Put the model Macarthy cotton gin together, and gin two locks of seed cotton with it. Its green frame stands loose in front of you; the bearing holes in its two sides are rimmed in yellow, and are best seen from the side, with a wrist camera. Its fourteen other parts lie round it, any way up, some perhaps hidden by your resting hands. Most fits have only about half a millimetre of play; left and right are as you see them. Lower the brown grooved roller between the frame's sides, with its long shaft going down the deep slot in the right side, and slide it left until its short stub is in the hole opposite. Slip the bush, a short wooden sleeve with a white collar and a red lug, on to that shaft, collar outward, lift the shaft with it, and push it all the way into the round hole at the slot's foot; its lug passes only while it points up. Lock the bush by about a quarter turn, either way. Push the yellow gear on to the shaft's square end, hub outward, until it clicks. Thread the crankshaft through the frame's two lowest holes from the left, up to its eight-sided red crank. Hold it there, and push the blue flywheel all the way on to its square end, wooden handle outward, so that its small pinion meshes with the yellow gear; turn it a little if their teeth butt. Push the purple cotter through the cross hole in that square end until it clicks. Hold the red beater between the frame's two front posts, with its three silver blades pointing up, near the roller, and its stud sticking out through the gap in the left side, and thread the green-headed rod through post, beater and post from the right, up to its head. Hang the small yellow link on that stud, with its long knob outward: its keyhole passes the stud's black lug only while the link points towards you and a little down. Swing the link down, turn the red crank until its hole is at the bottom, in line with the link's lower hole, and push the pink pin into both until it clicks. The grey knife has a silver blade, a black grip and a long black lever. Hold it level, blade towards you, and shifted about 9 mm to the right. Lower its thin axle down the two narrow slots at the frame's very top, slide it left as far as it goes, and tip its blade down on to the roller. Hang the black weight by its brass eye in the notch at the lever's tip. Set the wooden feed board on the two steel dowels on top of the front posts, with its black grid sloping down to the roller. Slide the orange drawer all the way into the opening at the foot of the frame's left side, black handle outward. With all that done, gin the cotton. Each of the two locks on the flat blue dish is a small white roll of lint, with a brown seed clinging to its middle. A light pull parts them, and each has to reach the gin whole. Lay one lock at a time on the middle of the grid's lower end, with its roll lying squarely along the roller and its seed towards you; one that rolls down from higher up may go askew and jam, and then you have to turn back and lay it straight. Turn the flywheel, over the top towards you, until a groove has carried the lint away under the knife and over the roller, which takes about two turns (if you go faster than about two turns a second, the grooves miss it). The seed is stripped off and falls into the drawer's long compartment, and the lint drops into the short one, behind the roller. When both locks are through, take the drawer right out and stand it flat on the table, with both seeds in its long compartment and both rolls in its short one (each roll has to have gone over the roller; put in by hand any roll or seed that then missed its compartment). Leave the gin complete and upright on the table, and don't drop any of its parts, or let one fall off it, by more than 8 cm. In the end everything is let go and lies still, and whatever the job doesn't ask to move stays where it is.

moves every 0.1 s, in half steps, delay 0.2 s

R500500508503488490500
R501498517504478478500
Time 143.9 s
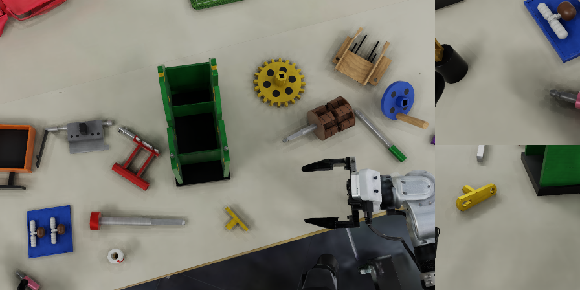C576 R532693281402522497497498600082e582677237 L404700246505547588594527480081e444668193

R504500522506470471500
R509504521503472468500e508454565
R514504525506476464500e510446561
R520498524508478465500
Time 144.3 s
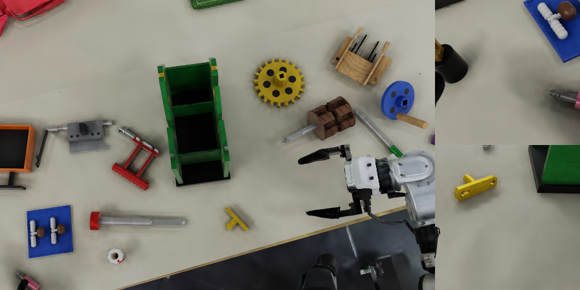C576 R532692284407533486483495598082e582674244 L404700246505547588594527480081e444668193

R517494528510484465500
R522494531513486462500
R522496531516490459500
R520496531518490459500e502446530
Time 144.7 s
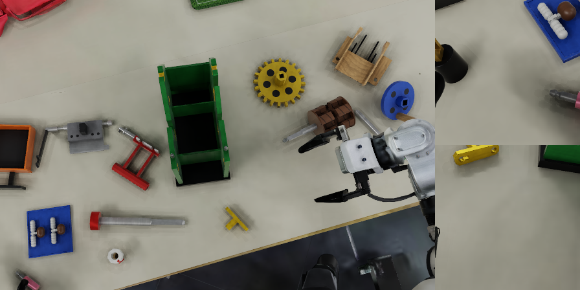C576 R534691289419553477469493595082e582666254 L404700246505547588594527480081e444668193

R516496530520492460500e503444526
R512496531521494462500
R507498527520496466500
R512500532523498463500
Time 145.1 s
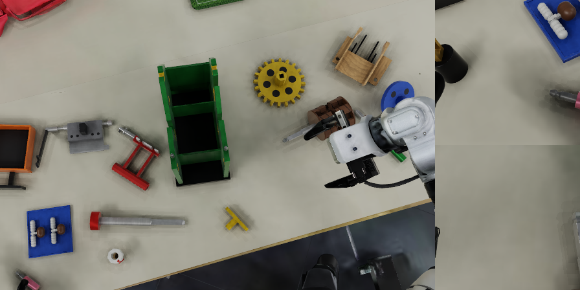C576 R537690295438575480459491591082e582657260 L404700246505547588594527480081e444668193

R511498534527500462500
R512498537529504463500e496458513
R514496537529506463500e499456510
R517498534529508465500
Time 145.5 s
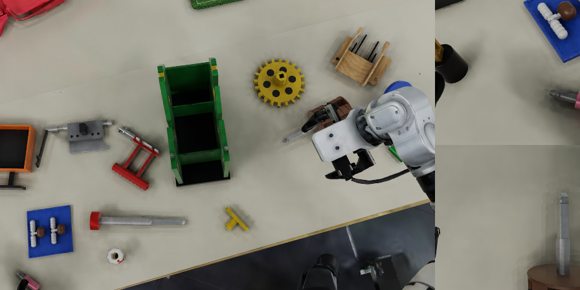C576 R538690300456589491455487588082e580653262 L404700246505547588594527480081e444668193

R514502531526510468500
R516494532528512475500
R512488532526510481500
R509486527523508484500
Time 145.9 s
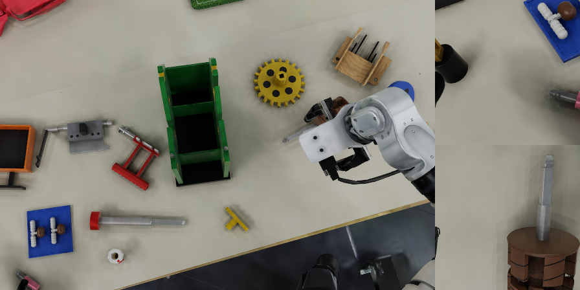C576 R540690303472596504455483588082e580648264 L404700246505547588594527480081e444668193

R508482531525508484500
R508484529523508486500e496480505
R507484527522508488500e496480505
R509488519515508492500
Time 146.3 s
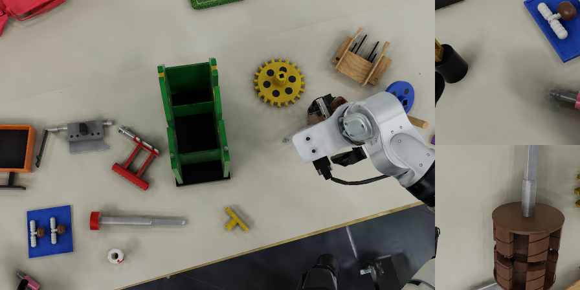C576 R541689307484597518456476586082e579647265 L404700246505547588594527480081e444668193

R505494512507506496500
R504490514507504498500
R502488513508502500500
R502488513506502502500
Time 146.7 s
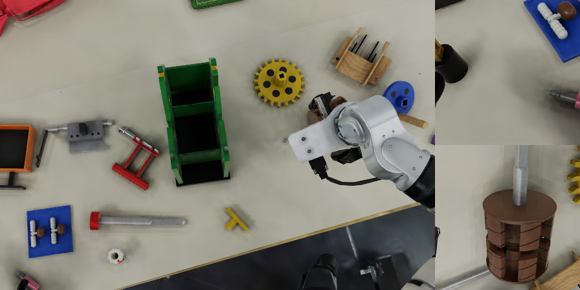C576 R541689308488597522456475587082e579645265 L404700246505547588594527480081e444668193

R501488513506502502500
R503490511
R500492506
R501496504
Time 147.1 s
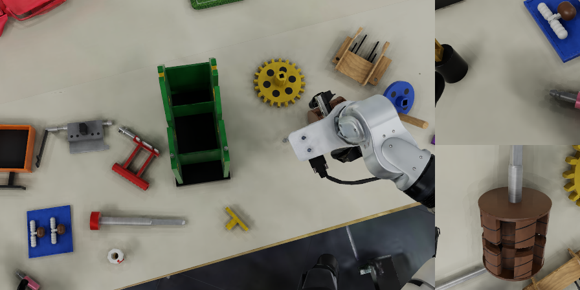C576 R541688309488596523457474586082e579645265 L404700246505547588594527480081e444668193

hold
hold
hold
hold
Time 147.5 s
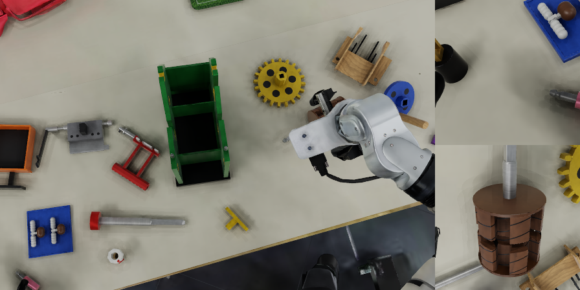C576 R541688309488596524457473586082e578645266 L404700246505547588594527480081e444668193

R507516512489500495500
R514534525477500487500
R520552531469500485500
R524556526470498483500
R524542517479500488500
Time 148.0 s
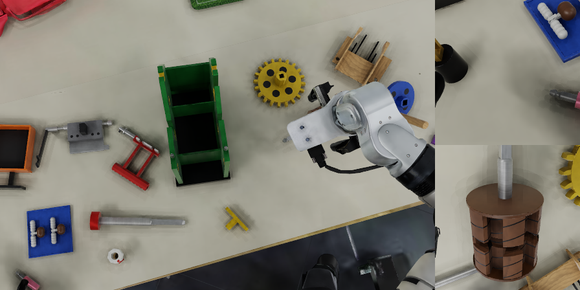C576 R542692313491598515456482588082e574647268 L404700246505547588594527480081e444668193

R514536508488500492500
R508534502493500496500e485498508
R502534501495498496500e485498508
R499532498494498498500
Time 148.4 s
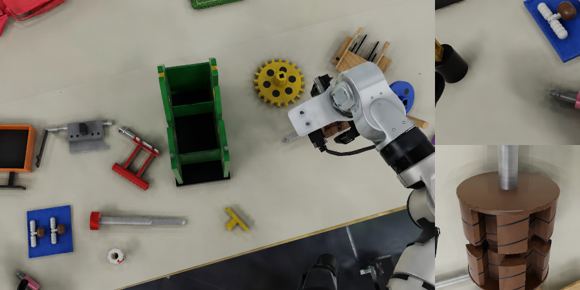C576 R545698317498600507455493589082e569649272 L404700246505547588594527480081e444668193

R499528498494500500500
R495522496
R497522495
R497516495
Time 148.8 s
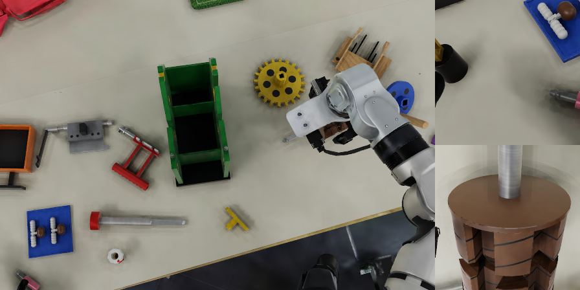C576 R545702317498600505455495589082e567649273 L404700246505547588594527480081e444668193

R495516495
R495518495
R495516495
R495512496
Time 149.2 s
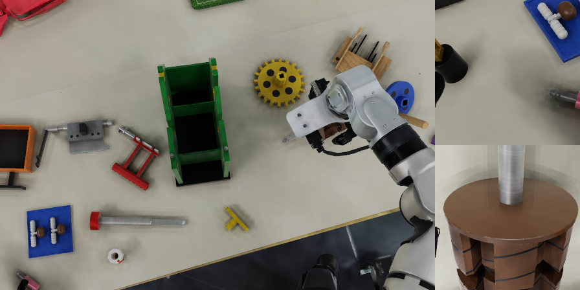C576 R545704317498600505455495589082e566650273 L404700246505547588594527480081e444668193

R495508495
R495506495
R497506495
R499506496
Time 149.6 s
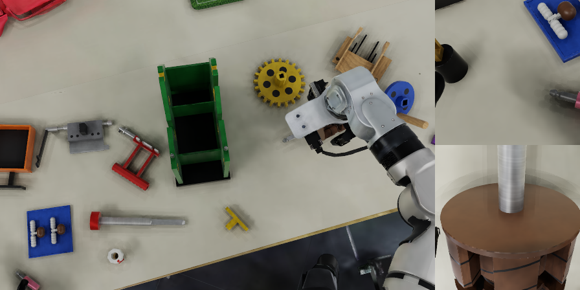C576 R545705317498600505455495589082e566651273 L404700246505547588594527480081e444668193

R497504495
R497502497
hold
hold
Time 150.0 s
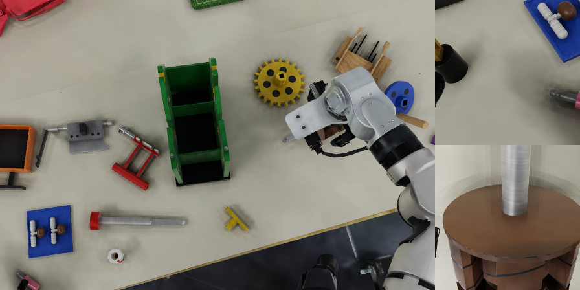C576 R545705317498600504455496589082e566651273 L404700246505547588594527480081e444668193

hold
hold
R498500499500500500460
R498500499500500500460
R500500500500500500460
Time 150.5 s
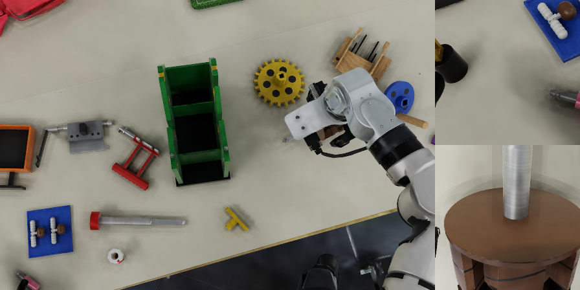C576 R545706316498600504455496589068e566651273 L404700246505547588594527480081e444668193

R500500500500500500460
R500500500500500500460
R500500500500500500460
R500490500
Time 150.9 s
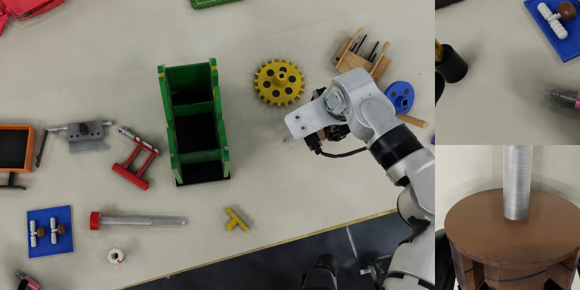C576 R545706316498600504455496589058e566651273 L404700246505547588594527480081e444668193

R500480500
R500456500
R501436502
R501450502
R499476502
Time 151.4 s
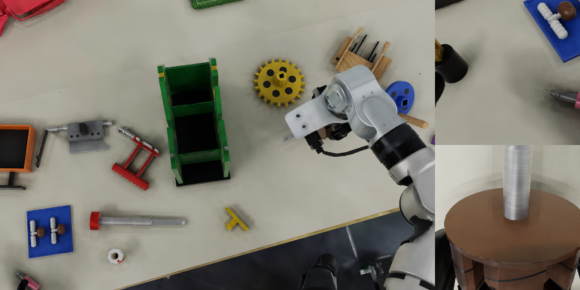C576 R545700316498600504455496589058e566649273 L404700246505547588594527480081e444668193

R502492501
R501494502
R501494502
R501494502
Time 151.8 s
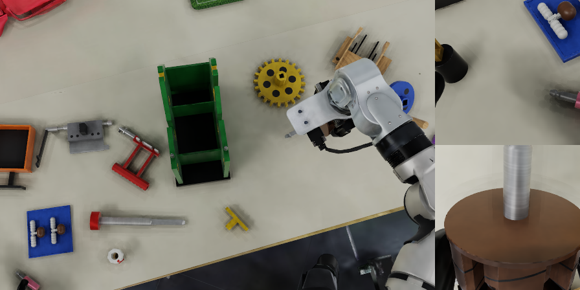C576 R545698316498600503455496589058e567647273 L404700246505547588594527480081e444668193

R501494502
R501496502
hold
hold
hold
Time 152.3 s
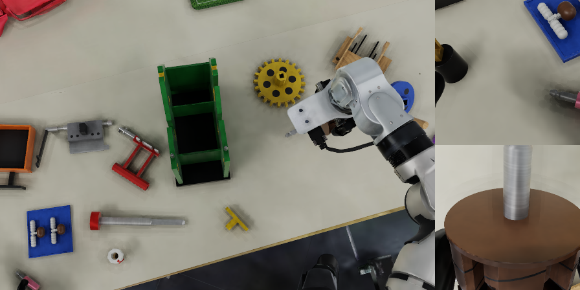C576 R545697317498600504455495589058e568646273 L404700246505547588594527480081e445669192

R483478487499496512490 L524488509505512504500
R464458473497490526490 L549478518509522505500
R451448459496484534490 L569466526515532504500
R445448453496482536490 L575458530520532504500
R455460460496486528490 L562464522518526503500
R458462457494484527490 L564462523516526502500
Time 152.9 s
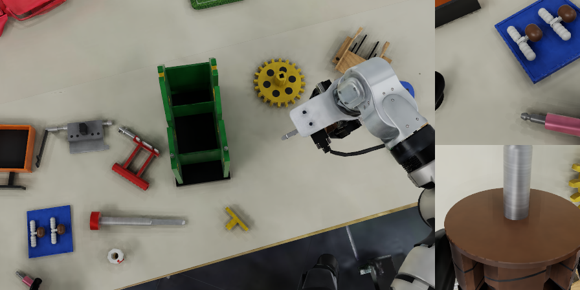C576 R540689312482598503451488586058e572644270 L414697249518543588589530467081e446669190

R464462450494482527490e524476480 L569462522516528501500
R468464451495482526490e524474480 L565464521515526500500
R465472446494480527490 L567466519515526498500
R465482440492480529490 L571466520515530498500
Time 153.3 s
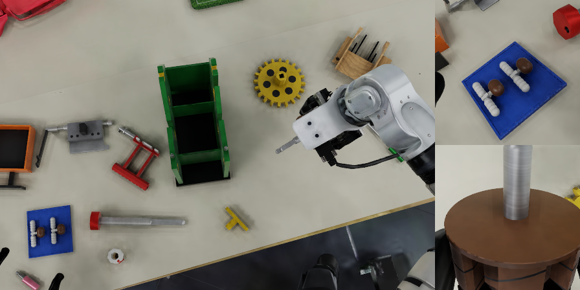C576 R535682306469595499447483583058e576642267 L423692252530537588584534457081e448670187

R471482448494482527490 L566470517513526498500
R467482449496482530490 L565468519513528498500
R468484445495482532490 L573466521515530498500
R473486451494484527490 L563470518513526498500
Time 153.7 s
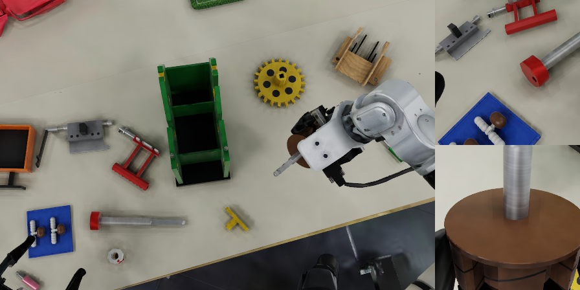C576 R530678296454588491441476577058e581639263 L436687256545530584575538446081e449670187

R470484452493486531490 L566468517513526498500
R468486451494488536490 L570468518515530498500
R474490459493490531490 L562470518513526498500
R469486462494492534490 L563470518513528498500e489496516
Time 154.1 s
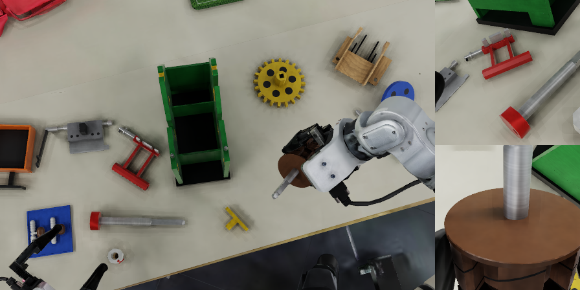C576 R526676288442580485439470574058e583638260 L446682259557525578566542438081e449671188

R467482462493494538490 L570470518514530496500e486496519
R474486466493496531490 L560472515514526496500
R470482468493496533490 L562470518514526494500
R467480472492500535490 L567468519514530494500
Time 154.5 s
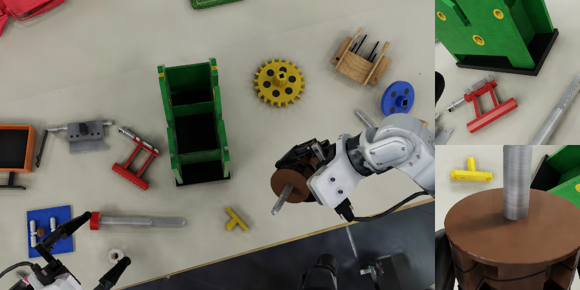C576 R523674282429568481443461572058e585638256 L457678262570520569555546430081e447671191

R474484476493500531490 L562472518514526496500
R471482479493502533490 L562474518510526493500
R466478482492504535490 L567472519510528493500
R468480482491504531490 L561474520510526493500
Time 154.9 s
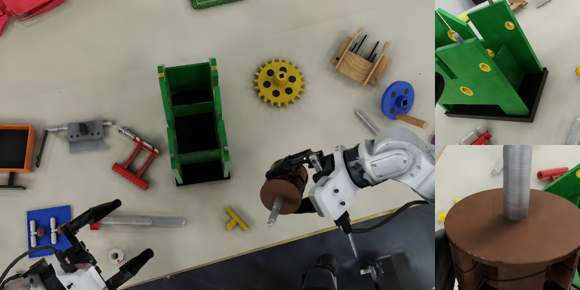C576 R517671278417552479451452573058e586639255 L468673266581512557544551426081e446672197

R461476483491502533490 L565476514508528494500
R453474482490502537490 L568474515507530496500
R459478484491502533490 L561476511507526498500
R459476482492500529490 L548486507504522499500
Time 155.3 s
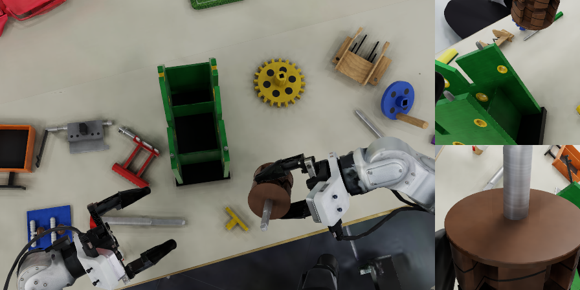C576 R511667275409535479462446575058e586641256 L479667269590506543533555423081e445674205

R459476482493498525490 L536490504504516499500
R458478480493498523490 L530490504504514499500
R465482486494500519490 L524492503502510501500
R478490490496500513490 L518494503502508501500
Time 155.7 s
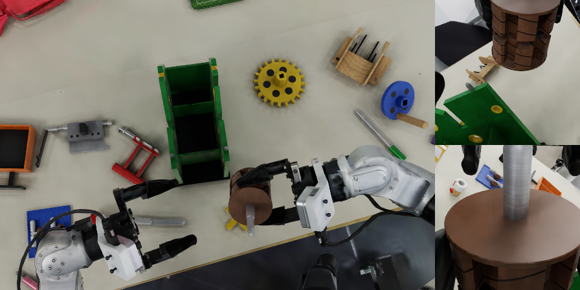C576 R503663273405520478470444577058e585645259 L486665270594504533525557421081e445675211

R482490491497498512490 L512496503
R484490491497498510490 L508494502
R482490491497498510490 L504496501e495492503
R484490491495498509490 L504496501
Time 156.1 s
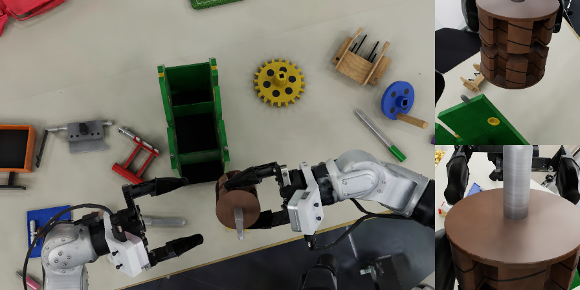C576 R500661272404514477473443578058e583648260 L488665271595504530522557421081e445675212

R484490489495498509490 L502494501
R486490490497498510490 L501490502
R488492490498498508490 L501494502
R491496493
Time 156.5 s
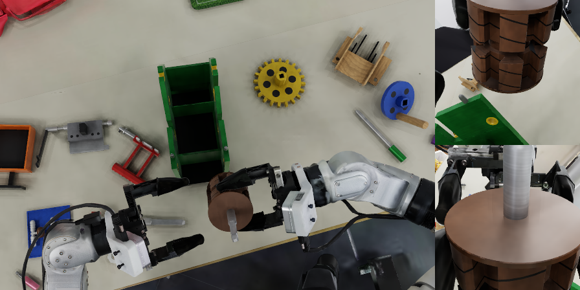C576 R498660271403509476475442578058e582649261 L488665271595505530522557421081e445674213

R495496495
R497498495
R497498495
R497498495
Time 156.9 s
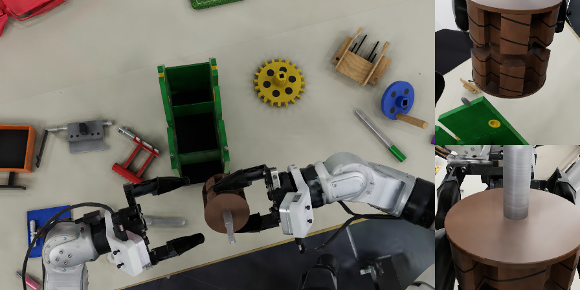C576 R497659270403508476476442578058e581650262 L488664271596504529522557421081e445674213

R497498495
hold
hold
hold
hold
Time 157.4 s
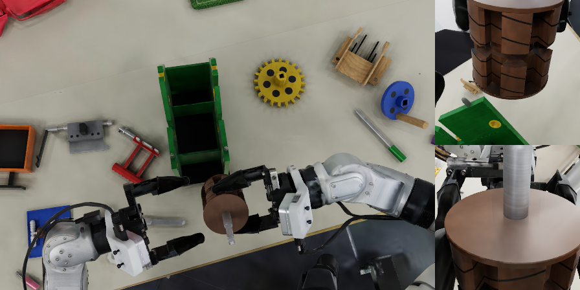C576 R496659270403507475476442578058e581650262 L488664271596504529522557421081e445674213

hold
L517500507
L532500513502498499500
L534502512
L532506511
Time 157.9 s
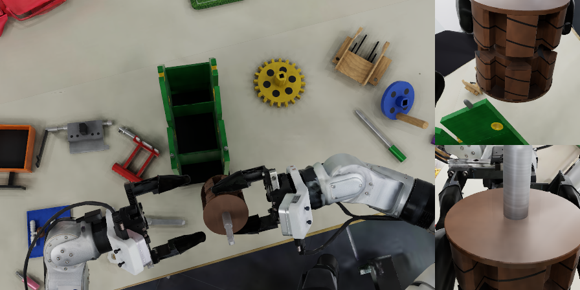C576 R496659270403507475476442578058e581650262 L491663272595502530523558422081e445675214

L528506510
L526506510502500501500
L523506507
L519504506
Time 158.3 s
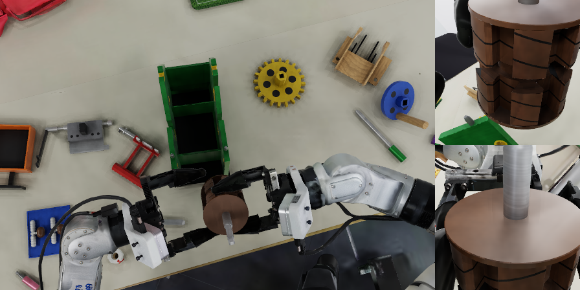C576 R496659270403506475476442578058e581650262 L495664274595502530524558422081e447676216

L520504504
L520504504
L520504504
L514504502
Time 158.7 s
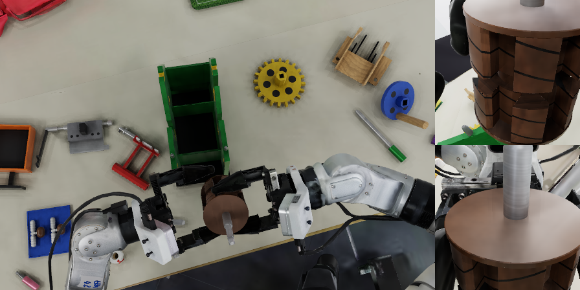C576 R496659270403506475476442578058e581650262 L498664275595501531524558423081e448677217

L508504500
L504502499
hold
L504502499499500502460
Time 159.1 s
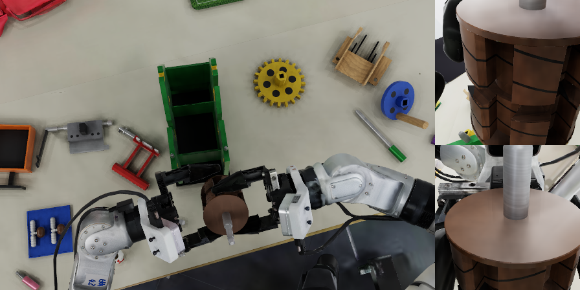C576 R496659270403506475476442578058e581650262 L499664276595501531524558422081e448677218

L504502499499500502460
L502502501501500502460
L499500502502500501460
L499498502500500500460
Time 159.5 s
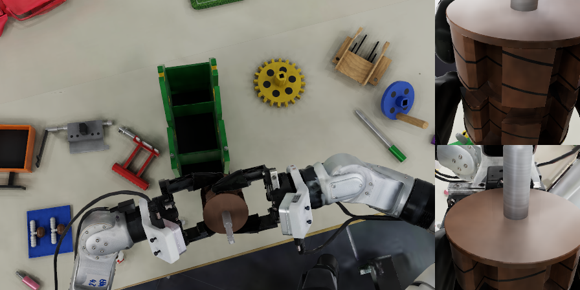C576 R496659270403506476477442578058e581650262 L500664275595502530523558422058e448677218

L499498502500500500460
hold
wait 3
R501502498498500499518
R501502498498500499518
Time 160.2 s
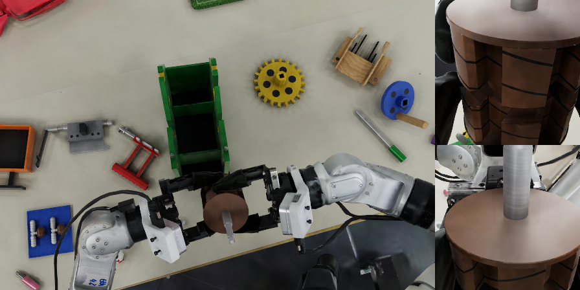C576 R496658270403506476477442578058e581650262 L500664275595502530523558422058e448677218

R501502498498500499515
R500502506
R500502506
R500500506
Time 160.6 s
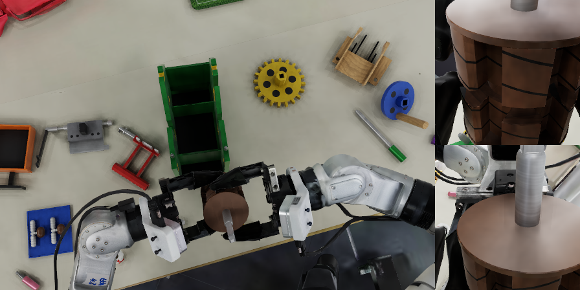C576 R496659269404506474476442578074e581650262 L500664276595502530523559422058e448677218

hold
hold
hold
hold
hold
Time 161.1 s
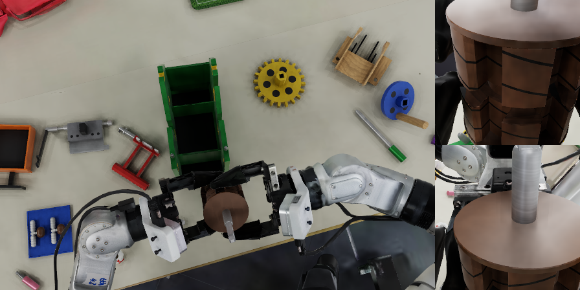C576 R496659270403506475476443578074e582650261 L500664276595503530523559422058e448677218

hold
R529498506
R558498515
R553494511
R551492517495504509500
R559500525485510515500
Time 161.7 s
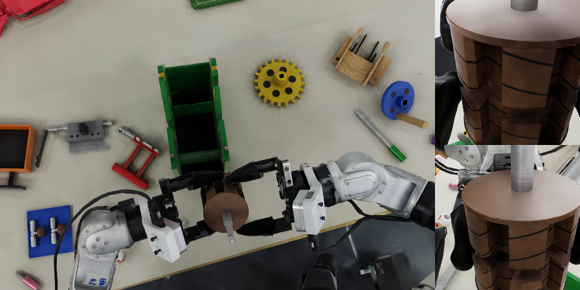C576 R503659272403507477477444579074e584648259 L500664276595502530523558422058e448677218

R547502524487510511500
R533502522484514514507 L498496499490502512490
R528508525477518516507 L498490501480506526490
R533514530472526519500 L498486499474508534490
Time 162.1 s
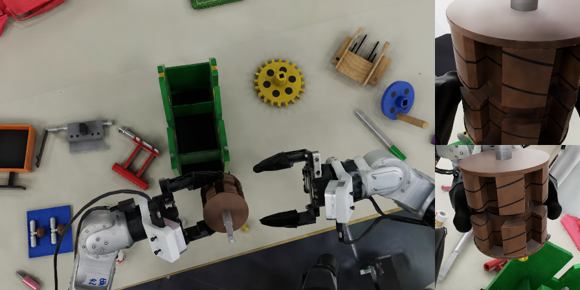C576 R510660275402500482484449585075e586648256 L500664276595503530523558422058e447676219

R532512532471528521500 L501486498471510535490
R531514530472530517500 L501496498471508537490
R529514529473532515500 L502500499474508538490
R525512528476534512500 L502510501476506541490
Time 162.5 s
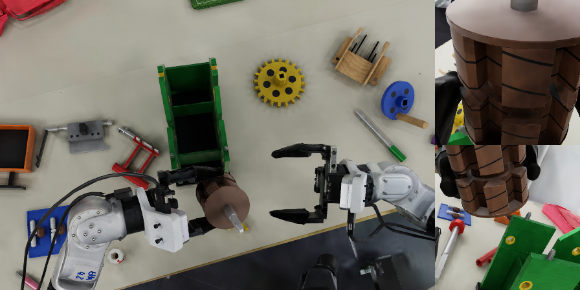C576 R516663281401488498503464593080e588650253 L499661276594526524508551414058e443667224

R522510525476534510500 L498510506480504542490
R519510522477536508500 L492510512481500544490
R517510521476536505500 L485510523484496548490
R518512518477536502500 L478508533488492549490
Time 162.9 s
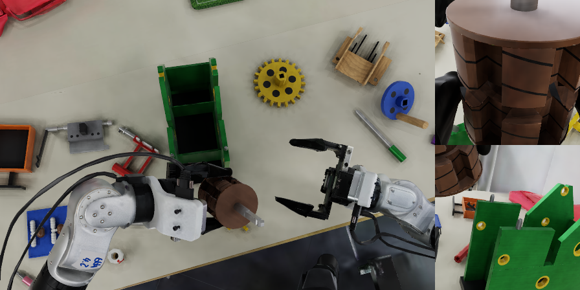C576 R521666287405482526529482594080e589651250 L500660275584553512489539408058e442655233

R518514516477534500500 L473506542491486547490
R519518514478536498500 L471500550495482546490
R519516514480536498500 L469496558497476547490e526428532
R510512503487520496500 L467492565500472544490e532426528
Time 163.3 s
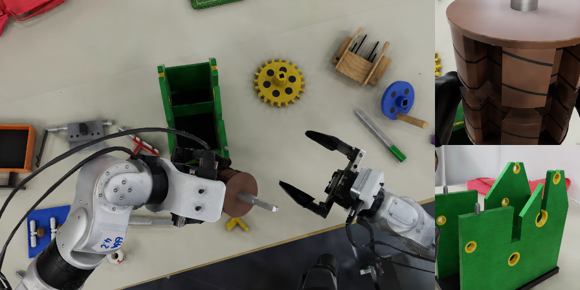C576 R525668292415486551552496585080e590648248 L498660280566574511482530406058e445645241

R501506496495506496500 L466490569502468542490
R498504491 L466492576505466539490
R496504491 L464488581510464538490
R496504491 L461486587515460535490
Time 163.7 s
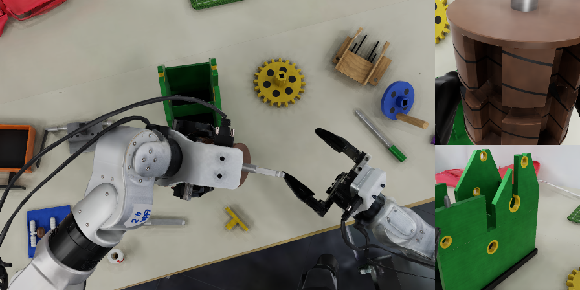C576 R527669294421490560561500580080e591647248 L495658289546587518486527405058e450635246

R496504491 L459484586519460535490e553454519
R498502493 L457484583521460535490e554458515
R497502495 L460484580522462533490
L468494553513472520490
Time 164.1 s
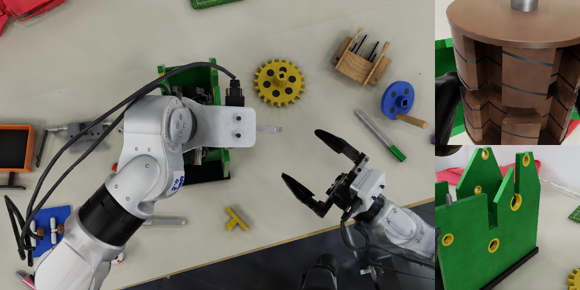C576 R527669293420490560560500580080e591647248 L490656303519592533499534406058e460628251

L462484552518472524490
L463478550521474527490
L468476545522476525490
L464476540521476523490
